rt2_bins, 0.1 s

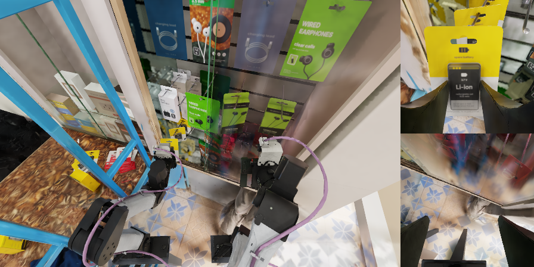R 190 -242 303, 83 2 -56, 1 -100 -1, 87. L 381 106 144, 99 -4 -10, -4 -100 -1, 38. Camera -82 -61 866, 62 1 -78, -1 -100 -3

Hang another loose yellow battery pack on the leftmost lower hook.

0 128 128 128 128 128 128 0 131 128 126 129 127 127 255
